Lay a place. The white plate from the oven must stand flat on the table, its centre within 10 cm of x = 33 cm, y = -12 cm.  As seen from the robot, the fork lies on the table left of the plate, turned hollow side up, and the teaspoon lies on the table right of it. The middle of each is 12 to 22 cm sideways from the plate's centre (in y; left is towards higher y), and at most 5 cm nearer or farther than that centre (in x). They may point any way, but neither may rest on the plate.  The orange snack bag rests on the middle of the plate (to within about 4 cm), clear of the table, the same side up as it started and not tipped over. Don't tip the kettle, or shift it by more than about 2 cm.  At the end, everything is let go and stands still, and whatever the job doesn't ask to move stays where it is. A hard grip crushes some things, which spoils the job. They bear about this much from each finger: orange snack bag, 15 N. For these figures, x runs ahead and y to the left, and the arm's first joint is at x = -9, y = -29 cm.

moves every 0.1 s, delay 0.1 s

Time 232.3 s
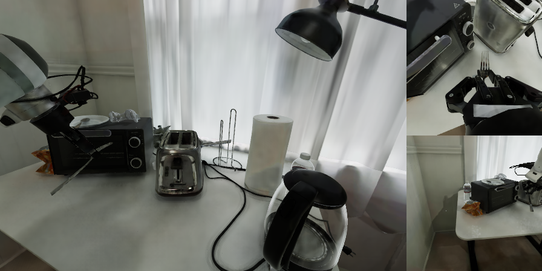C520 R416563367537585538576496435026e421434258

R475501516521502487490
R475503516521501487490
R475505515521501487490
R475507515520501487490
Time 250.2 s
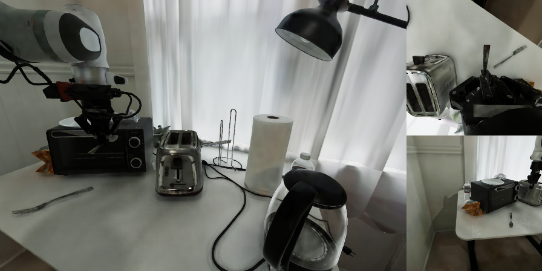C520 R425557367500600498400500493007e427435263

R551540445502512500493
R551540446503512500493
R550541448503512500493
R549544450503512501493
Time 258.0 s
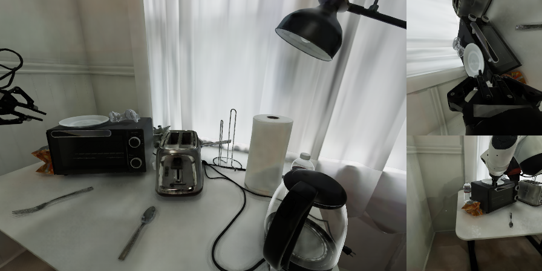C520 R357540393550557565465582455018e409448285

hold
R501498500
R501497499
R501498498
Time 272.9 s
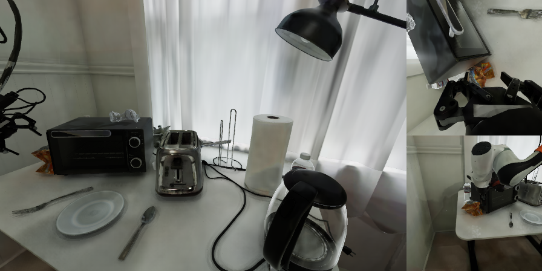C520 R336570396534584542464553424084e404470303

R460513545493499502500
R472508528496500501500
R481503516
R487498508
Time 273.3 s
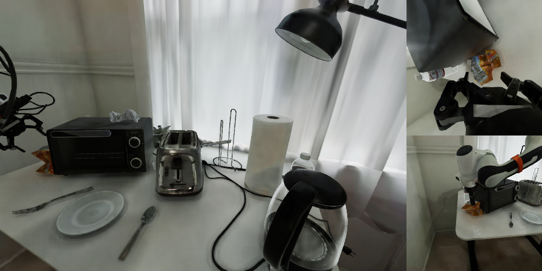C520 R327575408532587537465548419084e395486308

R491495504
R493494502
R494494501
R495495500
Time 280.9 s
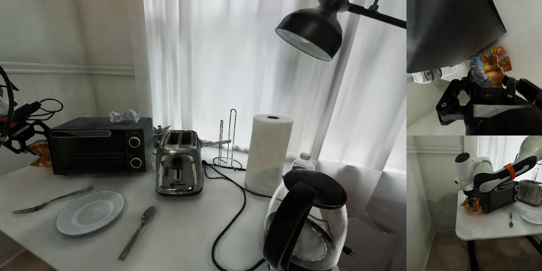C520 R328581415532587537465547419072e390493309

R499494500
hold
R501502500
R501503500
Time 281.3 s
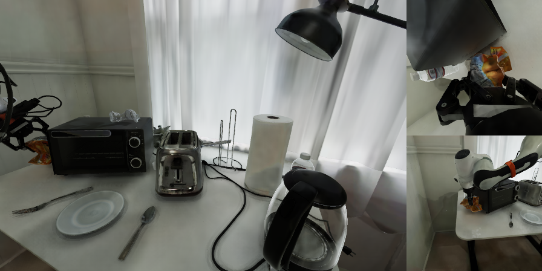C520 R328578415531587538465547419072e391492308

R500502501
hold
R498500501
R498500501
R498500501
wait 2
R498499485
R497498469
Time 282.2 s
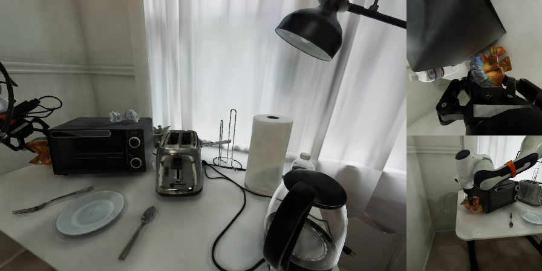C520 R328579414531587537465547419072e391491308

R497495448
R499491432
R505489422
R513487417
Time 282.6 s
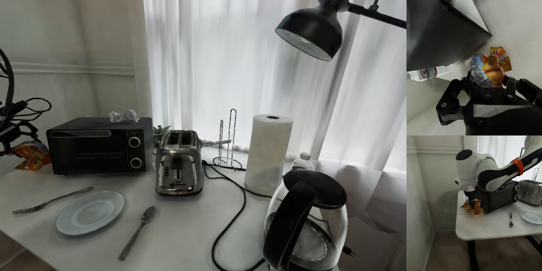C520 R324579401530588536465546418072e394483307

R529488419
R542489423
R560490435502502500500
R571491446502502500500
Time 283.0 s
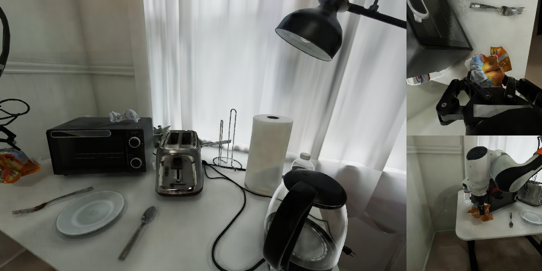C520 R328577379531588536466545418072e401467300

R579491458503502500500
R582490466503501500500
R581490470503501501500
R578489472503501501500
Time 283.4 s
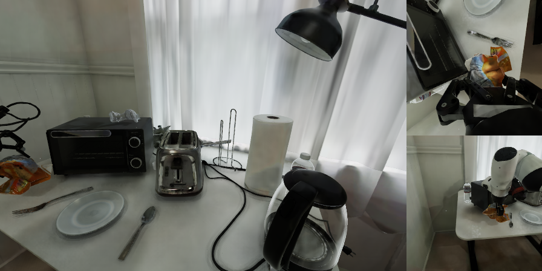C520 R351577368532588535465545418072e412453291

R576488474503501501500
R574487475503500500500
R573487476503499500500
R572486478503499500500
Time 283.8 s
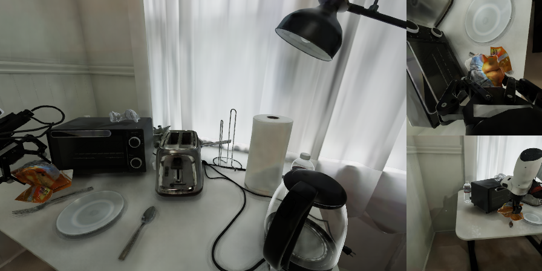C520 R375578361532588534463545419072e419443278

R572486479503498500500
R571486480503498500500
R570487481503497500500
R569489483504497500500
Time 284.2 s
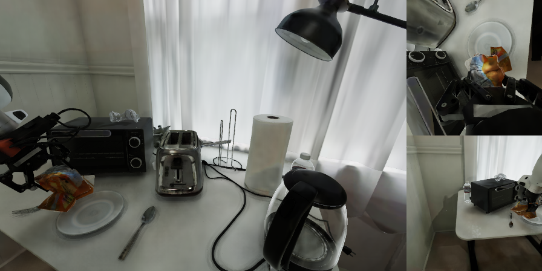C520 R398578353533589532461544419072e421436265

R554500488504496500500
R539510492504496500500
R518517498503496500500
R502520504503497501500
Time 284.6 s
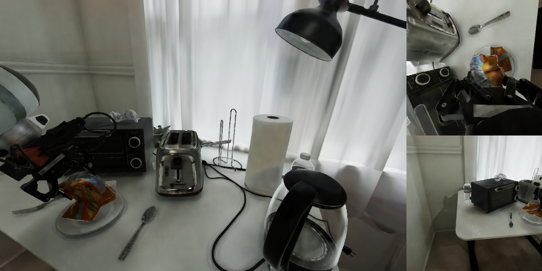C520 R417579347534588534462546420072e422434259

R492518508502497502500
R490516511502498502500
R492511515502498502500
R494507517503498501500
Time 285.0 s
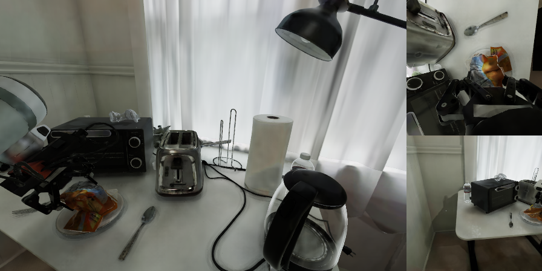C520 R418585345533588534462545419072e424435263

R495505518503498500500
R495504516503499500500
R495503515
R495502514
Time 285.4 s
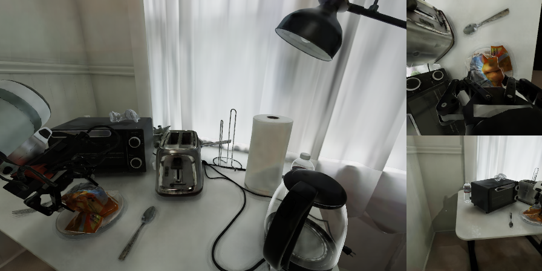C520 R418587346533588535462546420072e426436265

R495502513
R495501513
R495501513
R495501512
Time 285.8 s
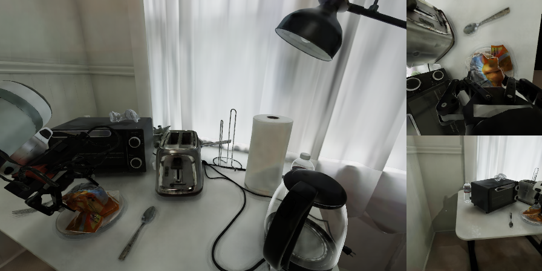C520 R418587346533588535462546420072e426437266

R496500509
R497500506
R498499503
R499498501
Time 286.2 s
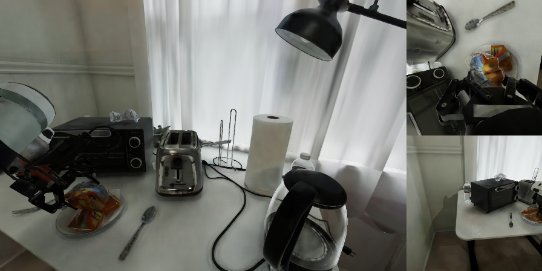C520 R417588349532588536463547420072e427437268

R500498499
R501498499
R502498499
R502498499
R502498499
R501498499
R501498499
R500498499
R500498499
R500498498
R500499498
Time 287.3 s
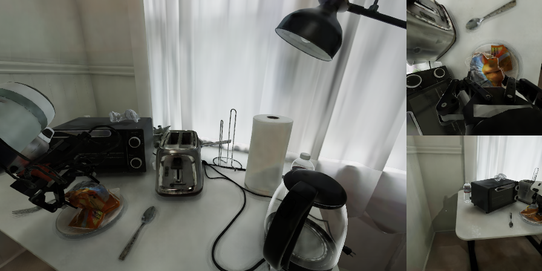C520 R416587350532587537463547420072e427438268

R501500497
R500500497
R500500498
hold
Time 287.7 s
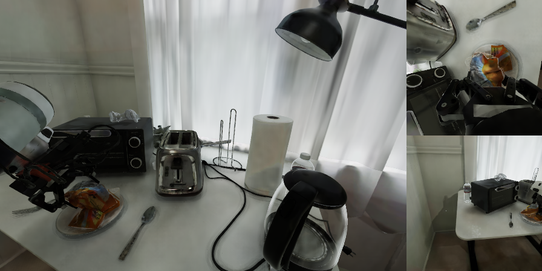C520 R417587349532587537463548420072e427437268

hold
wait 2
R499501500499500501512
R499501500499500501512
R499501500499500501510
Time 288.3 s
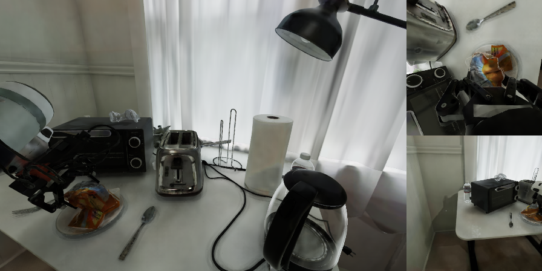C520 R417587349533587537463548420079e427437268

hold
hold
hold
hold
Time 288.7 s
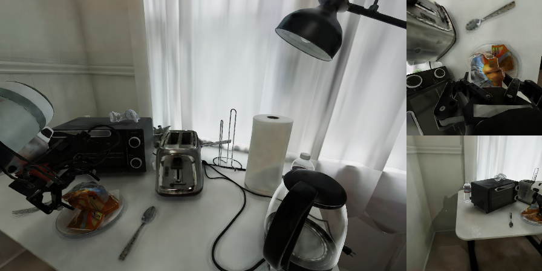C520 R417587349532587537463547420084e427437268

hold
hold
hold
R497490496
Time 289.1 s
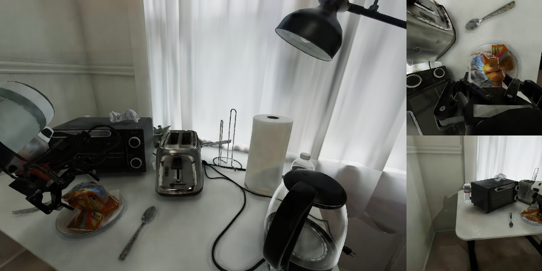C520 R416587349532588536463547420084e426437267

R493481492
R491471488
R490465484
R493458482502499497500
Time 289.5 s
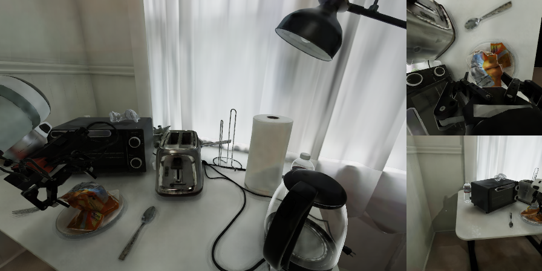C520 R414583348530589535461544419084e424435263

R496453480502499497500
R503445480502499496500
R509438480503499496500
R513433480503499496500
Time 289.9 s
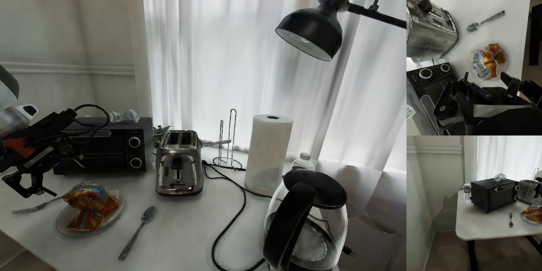C520 R412571345530589534461544419084e416432246

R515432478503499497500
R513452480501499497500
R509473482500500497500
R506493485499500497500
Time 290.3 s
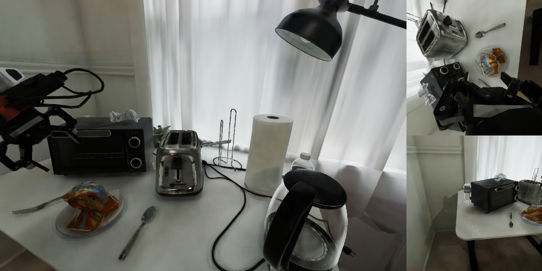C520 R414552343530588538462547420084e413432223

R504504488497501498500
R503507490497501498500
R502507492497501498500
R501505494497500498500
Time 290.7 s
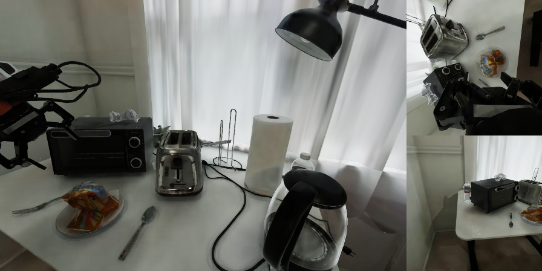C520 R415550341531587538463548421084e413433218

R501503497
hold
hold
hold
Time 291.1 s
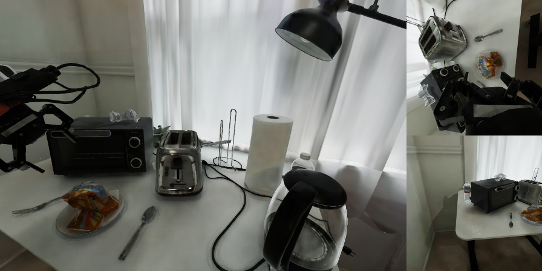C520 R416551339532587537463547420084e413433218

hold
hold
hold
R499499502
R499499502
R499499502
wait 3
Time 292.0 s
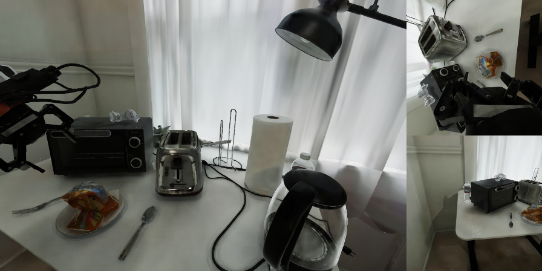C520 R416551340532587536464547420084e414433219

hold
hold
hold
hold
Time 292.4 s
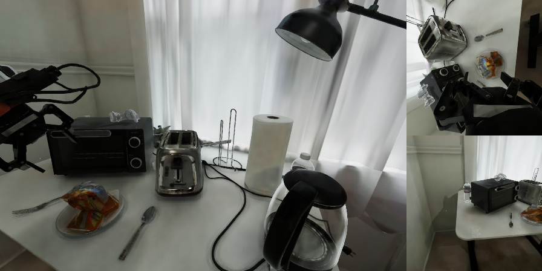C520 R416551340532588536464547419084e414433219

hold
hold
hold
hold
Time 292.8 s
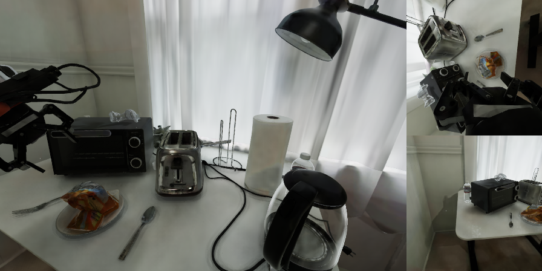C520 R416551340532588536464547419084e414433219

hold
hold
hold
hold
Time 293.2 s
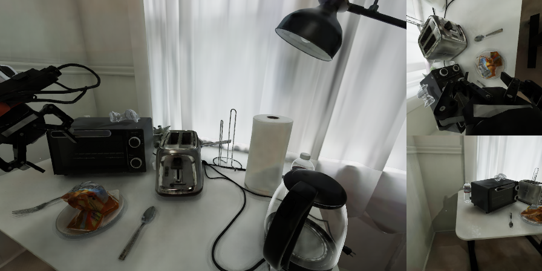C520 R416551340532588536464547419084e414433219

done
